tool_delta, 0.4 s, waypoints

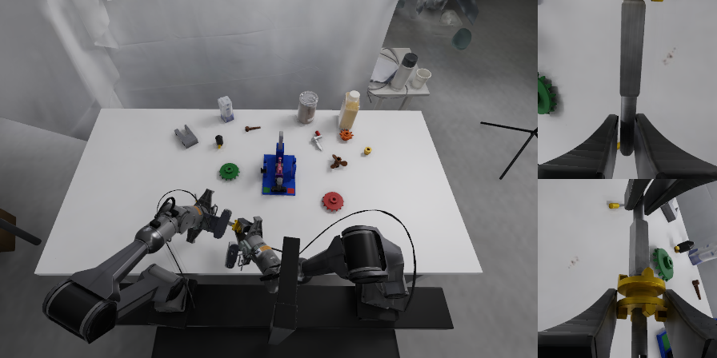R -74 837 341, -50 40 77, 24 -79 56, 33. L -169 829 375, 18 88 43, -35 47 -81, 10. Camera 927, 1 85 52, 100 -2 0

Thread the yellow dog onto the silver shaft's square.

R503499504499500500490 L500500500500500500490
